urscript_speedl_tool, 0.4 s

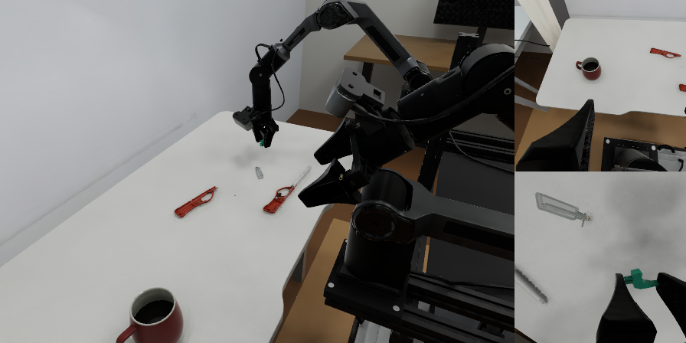R 18 556 1049, 3 100 0, -54 2 84, 40. L 81 270 415, -70 67 23, 30 0 95, 100. Camera 611, 0 54 84, 100 0 0

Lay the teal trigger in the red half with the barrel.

speedl(in_tool([0.020, -0.121, -0.019, 0.01, -0.01, 0.68]), a=5) # right
rq_move(170) # right
speedl(in_tool([0.000, 0.000, 0.000, 0.00, 0.00, 0.00]), a=5) # left
rq_move(0) # left
